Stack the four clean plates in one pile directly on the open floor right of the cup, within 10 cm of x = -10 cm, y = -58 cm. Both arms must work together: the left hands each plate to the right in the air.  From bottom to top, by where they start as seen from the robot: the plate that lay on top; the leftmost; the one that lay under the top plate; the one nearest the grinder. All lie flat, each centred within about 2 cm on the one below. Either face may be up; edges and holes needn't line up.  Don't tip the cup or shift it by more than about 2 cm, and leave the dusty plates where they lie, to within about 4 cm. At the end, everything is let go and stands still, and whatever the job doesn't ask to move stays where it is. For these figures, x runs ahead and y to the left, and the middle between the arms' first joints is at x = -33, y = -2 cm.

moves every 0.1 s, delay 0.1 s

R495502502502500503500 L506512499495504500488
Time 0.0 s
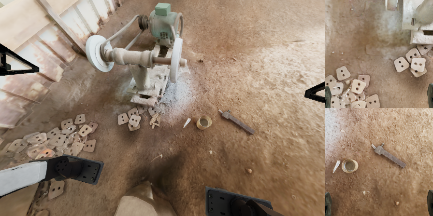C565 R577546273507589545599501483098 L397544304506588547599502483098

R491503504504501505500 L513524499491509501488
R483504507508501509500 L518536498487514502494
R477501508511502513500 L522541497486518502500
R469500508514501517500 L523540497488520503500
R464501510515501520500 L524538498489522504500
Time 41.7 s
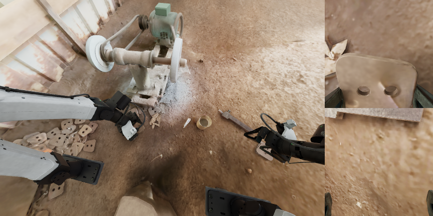C565 R590626262471590531573542446097 L455635280538592488428521434069

R466472519513499511500 L534465500499494482490
R466472518513500512500 L534464499498494482490
R463471517513500513500 L534462498497494481490
R458468519514499514500 L538458497497494479490
R465471516512499512500 L533462498498496482490
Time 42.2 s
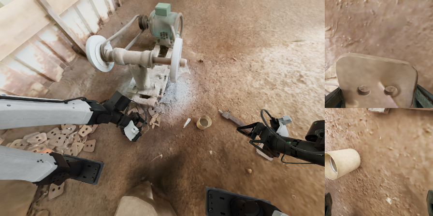C565 R577618268460581542568557455097 L464628278553584487437529428069

R465471516512499513500 L532461497496496482490
R463470516513499513500 L532459496496496481490
R458466517514498514500 L536455496495495479490
R466470514511499513500 L530458496496496482490
R457465514513498516500 L534452494493496480490
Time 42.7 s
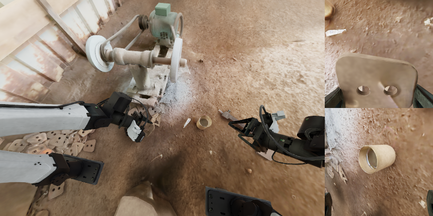C565 R565610273450570551561571465097 L474621275567573486446535423069

R446460515515496519500 L539445492491495476490
R434452512516493523500 L544435491489496472490
R430449507514491527500 L541431488486496472490
R430451498510489528500 L536429488483497473490
R430454490507487529500 L532428487481498474490
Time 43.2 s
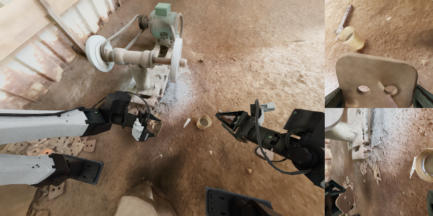C565 R543595279434544561550586492097 L488605273586548485463542417069

R434456482504485528500 L527427488480501475490
R436459476501484527500 L523427487479503476490
R441461471499482524500 L518429488479505478490
R445463468497480522500 L514434487479507481490
R454469470496481517500 L510447489482507487490
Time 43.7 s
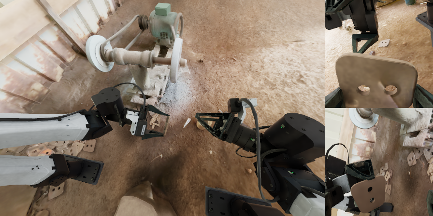C565 R518577274414512549525595520097 L497582270596514477474535410069

R462476473495483513500 L507459492486507491490
R470482478496486509500 L507464496490505492490
R478487484497489506500 L507465499495504492490
R481495492496493504500 L507470501498502494490
R482498497497495502500 L507472502501502494490
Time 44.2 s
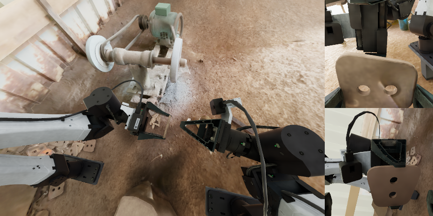C565 R506569267406501533510597524097 L497577267595506470470521407069

R483498501498497501500 L507473503503501493490
R486495504 L507473503503501493490
R490492506 L507474504504500493490
R491490507 L507474504504500493490
R491488508503501501500 L505478503504500494490
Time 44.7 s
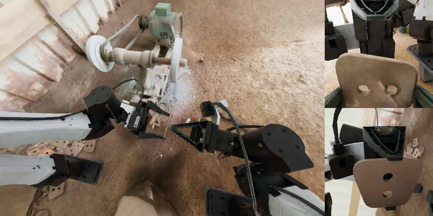C565 R502572266405503530509598520097 L499574267595503469470522407069

R489487508503501501500 L502485501502500497490
R489486509503501502500 L501490500
R491486508503501502500 L500491500
R494487507503501501500 L499492500
R496486506504501501500 L499495500
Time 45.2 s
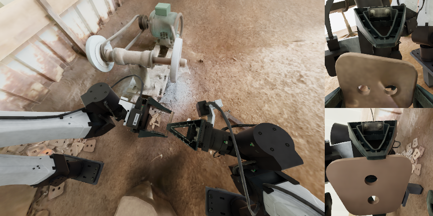C565 R499572267405503530509598519097 L499571267595501469470524408069

R496486506504500501500 L500498500
R496486505504500501500
R496487505504500501500
R497490503
R498494501
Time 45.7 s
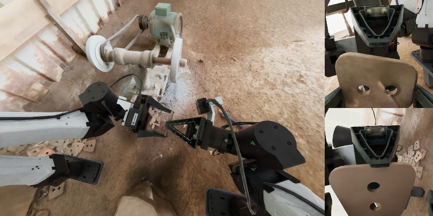C565 R498570268405502531509597522097 L499571267595501469470524408069

R499496500
R500497500
R500497500
hold
hold
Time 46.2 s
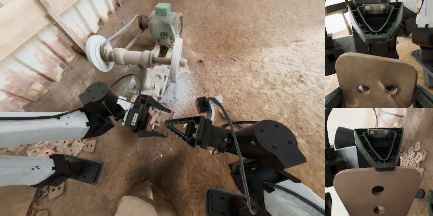C565 R498569268405501531509597522097 L499571267595501469470524408069

hold
hold
hold
R500500500500500500460
R500500500500500500460
R500500500500500500473
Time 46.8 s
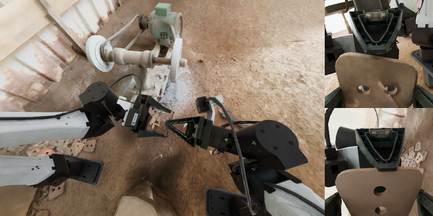C565 R498569268405501531509597522070 L499570267595501469470524408069

R500500499500500500482
R500500499500500500481
R500500499500500500481
L500500500500500500514
L500501500500500500511
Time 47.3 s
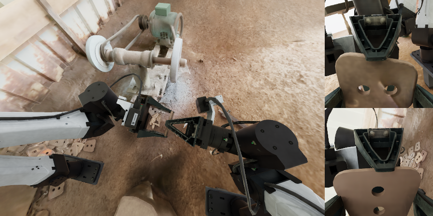C565 R498569268405501531509597522070 L499570267595501469470524408070

L499501500500500500507
L499502500
L499502500
L499502500
R507501498 L492502502500500500508
R514501496 L486502504500499500508
R522505496499502499490 L481505506499498502500
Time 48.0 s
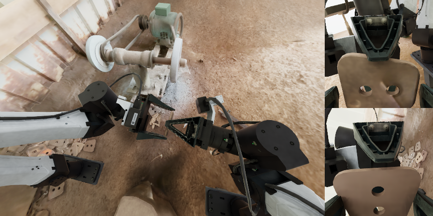C565 R499568268405501532509597523070 L499569267595500469470526408086

R529513497497504498490 L476511509497497504500
R533522498496507497490 L476518511495496506500
R535525499496508496490 L477522511494496508500
R536527500495510495490 L477525511493494509500
R537527501496511495490 L477525512494493509500
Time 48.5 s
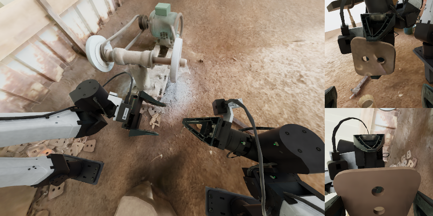C565 R513573270411507545515598515070 L492572272597504475475520405086

R537526501498513494490 L478527513494491510500
R537527501498513494490 L478528515494490511500
R537527500498514493490 L478529517494488511500
R537527501498514492490 L478529519495487511500
R537527500498514491490 L478531518495486512500
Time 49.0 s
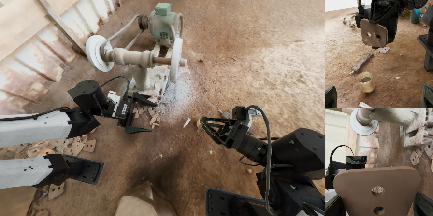C565 R528583272423517562524597504070 L485580277598516486484508402086

R538527501498515489490 L478532518495485513500
R539527501497516488490 L477532519495485514500
R540526501497516487490 L476533520496485515500
R541525500496515486490 L475533519497485515500
R541524500495514485490 L475532518498485516500
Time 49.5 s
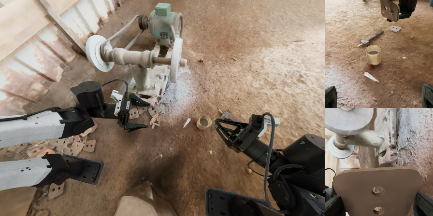C565 R544594272442533575535593487070 L478590283594533500501499400086

R542520500494512483490 L473533517498486517500
R544516502494511482490 L472533518498486517500
R545515501493510481490 L472532519499487517500
R545517499491509481490 L472530519499487518500
R545518496488507482490 L472528519500488519500
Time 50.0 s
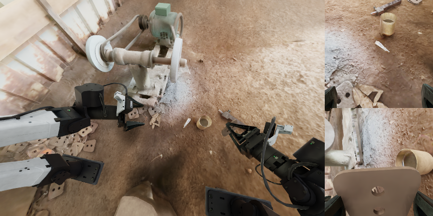C565 R559603270463554576548581466070 L468603287583554511517494402086

R545518494487506482490 L473524521501489519500
R545518492486504482490 L474521522502490519500
R545518490485503483490 L473523522502491519500
R545519488483501484490 L471525520501491520500
R545519487482499485490 L469528518500492521500
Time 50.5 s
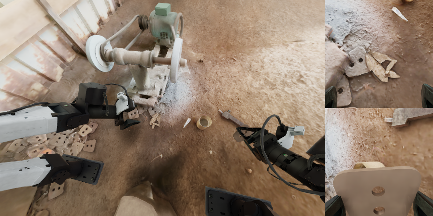C565 R575612266481576562559560446070 L459610293566573520529500404086

R544519485481497486490 L469530516499493522500
R544520484481497487490 L469529516498494522500
R544520483481496488490 L469529515498494522500
R543521481480495489490 L468528515498495522500
R543522480480495490490 L468528514498496521500
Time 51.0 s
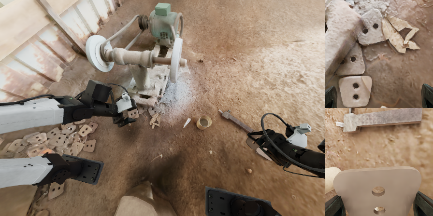C565 R590619260491592539569534435070 L450619297543588521535506406086

R542522480481495491490 L469528513497496521500
R542523479481495493490 L470528511497497520500
R541523478482496494490 L471528511497497519500
R539524479483497495490 L473528510497498517500
R534523481485497496490 L476527509496498515500
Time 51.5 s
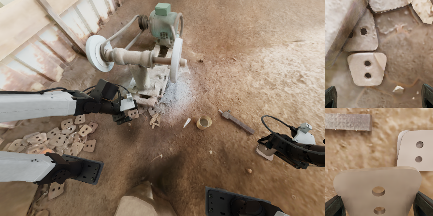C565 R606627254500599516575511435070 L442627301522595520535512407086

R524518484489498498490 L480522505496498511500
R520517487492499499490 L483521505497498509500
R518516490494500499490 L486520504497498508500
R517517491495501499490 L487521504496498507500
R514515492496501500490 L489518504497499505500
